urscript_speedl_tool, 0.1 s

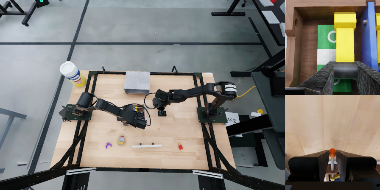R 100 890 294, -49 87 -1, 4 1 -100, 12. L -87 893 238, -3 88 47, 100 1 5, 20. Camera 920, 0 92 40, 100 0 0

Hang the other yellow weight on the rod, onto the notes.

speedl(in_tool([-0.050, 0.002, 0.024, 0.00, 0.00, 0.00]), a=5) # right
rq_move(255) # right
speedl(in_tool([0.005, -0.020, -0.002, 0.09, 0.00, 0.04]), a=5) # left
rq_move(255) # left
